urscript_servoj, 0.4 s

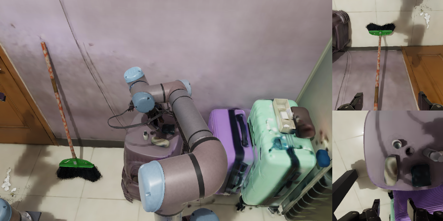R joints 107 -87 99 -93 -107 122, 423 -208 751, -8 -33 -94, 98 -22 0, 48. L joints 71 -127 111 -103 -81 -14, 375 454 953, 52 -2 -85, 2 100 0, 88. Camera -296 -270 1717, 64 3 -77, 5 -100 0
servoj([1.8724, -1.5101, 1.7320, -1.6169, -1.8611, 2.1318]) # right
rq_move(116) # right
servoj([1.2405, -2.2244, 1.9350, -1.8049, -1.4182, -0.2527]) # left
rq_move(0) # left

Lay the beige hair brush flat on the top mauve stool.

servoj([1.8719, -1.5120, 1.7259, -1.6130, -1.8630, 2.1312]) # right
rq_move(115) # right
